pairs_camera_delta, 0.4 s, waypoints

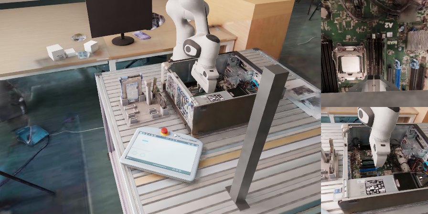R 208 -94 1355, -12 80 58, 32 59 -74, 1. Camera 812, 0 -80 -60

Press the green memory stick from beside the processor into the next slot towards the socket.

position x=+0 y=+4 z=+3 rotation rx=+0.1 ry=+0.1 rz=-0.2 grip=-1
